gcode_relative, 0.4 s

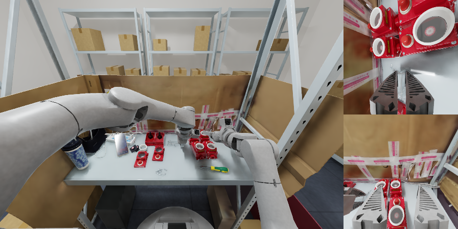R 500 -249 146, 87 0 -50, 0 -100 0, 119. L 528 -47 27, 50 -1 -87, -87 1 -50, 26. Base. Camera -118 26 618, 88 0 -48, 0 -100 0

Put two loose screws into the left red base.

T2 G91 G1 X1.0 Y0.0 Z-0.5 A0.0 B-0.1 C-0.1 S41.3
